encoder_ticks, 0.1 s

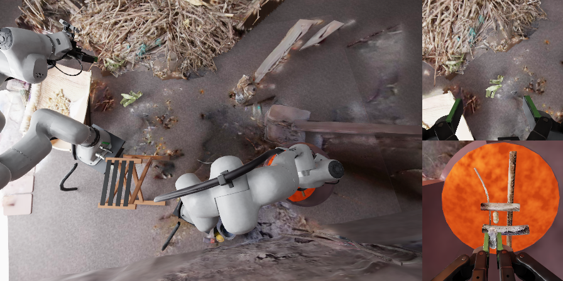R joints -32 10 -17 -127 4 136 -91, 357 -772 310, -1 1 -100, 67 -75 -1, 13. L joints 4 -63 6 -161 2 127 10, 353 412 561, 50 0 -87, -1 -100 -1, 91. Camera 91 -384 1424, 19 10 -98, 47 -88 0
1682,2162,1858,605,2091,3591,1010,13,2096,1333,2113,221,2068,3498,2165,91

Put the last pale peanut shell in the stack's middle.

1659,2277,1870,641,2145,3674,955,0,2096,1333,2113,221,2068,3498,2165,91
